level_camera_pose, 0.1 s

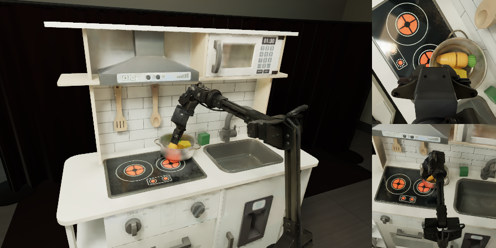R -16 312 630, -34 94 5, 16 1 99, 28. Camera 403, 2 39 92, 100 -4 0
R496578408466594505516501599028

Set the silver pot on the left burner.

R493578406469595504515500599028
